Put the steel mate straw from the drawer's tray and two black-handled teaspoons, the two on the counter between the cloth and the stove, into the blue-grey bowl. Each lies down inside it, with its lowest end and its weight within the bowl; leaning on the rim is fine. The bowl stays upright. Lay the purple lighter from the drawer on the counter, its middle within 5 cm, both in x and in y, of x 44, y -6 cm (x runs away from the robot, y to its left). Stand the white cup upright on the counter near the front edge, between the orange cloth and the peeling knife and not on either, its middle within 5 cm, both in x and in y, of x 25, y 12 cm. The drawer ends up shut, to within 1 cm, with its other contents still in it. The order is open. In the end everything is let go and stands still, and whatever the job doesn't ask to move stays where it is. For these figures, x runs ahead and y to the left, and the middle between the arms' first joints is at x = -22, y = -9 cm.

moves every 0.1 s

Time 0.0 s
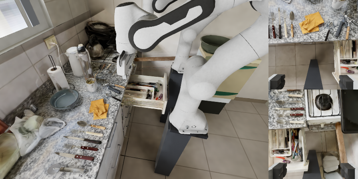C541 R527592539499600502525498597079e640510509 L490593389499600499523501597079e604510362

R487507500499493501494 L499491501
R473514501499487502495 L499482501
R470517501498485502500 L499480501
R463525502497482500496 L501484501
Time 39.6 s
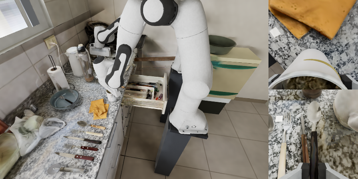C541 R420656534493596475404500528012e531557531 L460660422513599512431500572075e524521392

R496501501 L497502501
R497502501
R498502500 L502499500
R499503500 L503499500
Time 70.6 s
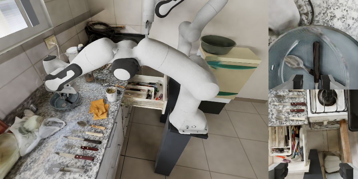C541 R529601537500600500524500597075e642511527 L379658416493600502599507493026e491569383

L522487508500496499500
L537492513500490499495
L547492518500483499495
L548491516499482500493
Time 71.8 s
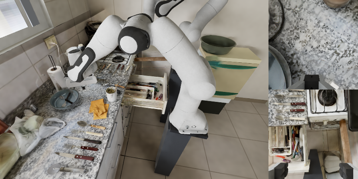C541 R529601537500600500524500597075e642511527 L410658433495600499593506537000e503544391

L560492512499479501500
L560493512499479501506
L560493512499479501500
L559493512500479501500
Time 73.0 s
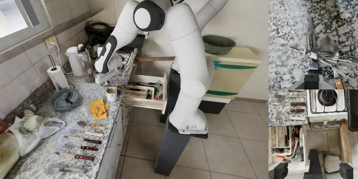C541 R529601537500600500524500597075e642511527 L451659451497600494557506582000e521529403

L557494510500480501500
L557494510500481501500
L557495510500481501500
L557495509500482502500
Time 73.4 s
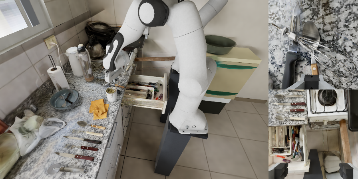C541 R529601537500600500524500597075e642511527 L464659457498600493542507590000e527526407

L557496509501484502500
L557496509501487502500
L556497509501489501500
L555499508501489501500
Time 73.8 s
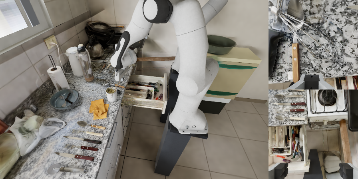C541 R529601537500600500524500597075e642511527 L478660463499600493532507595000e532524410

L555500508501489501500
L554501508501490501500
L551510506501490501500
L547517505501491501500
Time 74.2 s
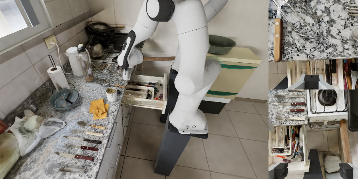C541 R529601537500600500524500597075e642511527 L491663469499600493524507597000e537524414

L538519501501492501500
L527530497500494501500
L519541495500496501500
L514548495500497501500
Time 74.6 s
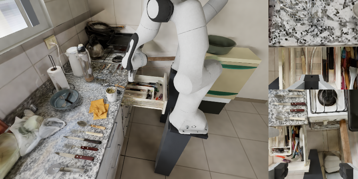C541 R529601537500600500524500597075e642511527 L498669470499600493521507598000e538527418

L510554495500497501500
L508556497
L505553499
L505540500
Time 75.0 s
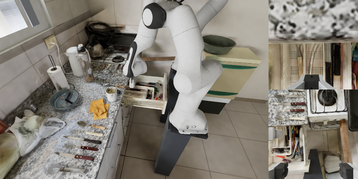C541 R529601537500600500524500597075e642511527 L500684469499600492520508598000e534536425

L504534501
L505528501
L505524500
L506521500
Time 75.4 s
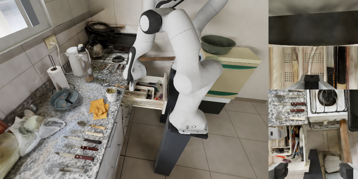C541 R529601537500600500524500597075e642511527 L499692469499600492520508598000e532543429

L506519499
L506516499
L506514499
L506513499
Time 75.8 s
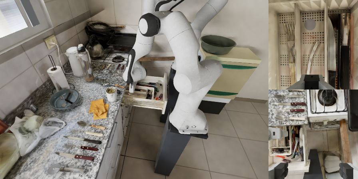C541 R529601537500600500524500597075e642511527 L499696470499600492520508598000e531547430

L507513499
L507513499
L507510499501498501515
L507507499501498501515
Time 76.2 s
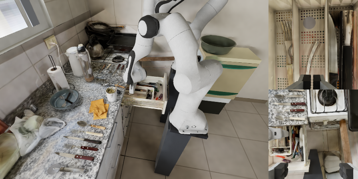C541 R529601537500600500524500597075e642511527 L499698470499600492520508598009e530549431

L506505499501497501511
L506503499
L507502498
L507502498
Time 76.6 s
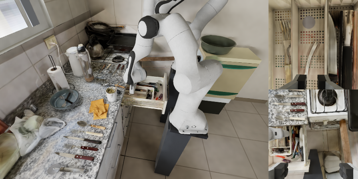C541 R529601537500600500524500597075e642511527 L499699470499600492519508598015e530550432

L506502497
L504500496
L502499496
L500498497
